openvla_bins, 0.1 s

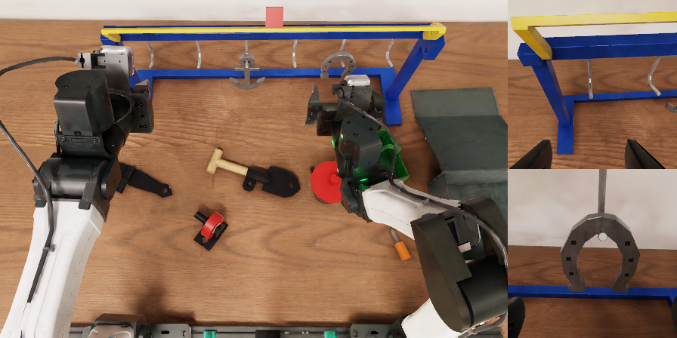R 169 -155 831, -2 -84 54, 100 -3 0, 95. L -201 -136 693, 3 -64 77, 100 3 -1, 45. Camera 898, 0 -34 -94

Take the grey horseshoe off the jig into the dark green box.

128 124 131 127 128 128 254 128 128 128 128 128 128 122
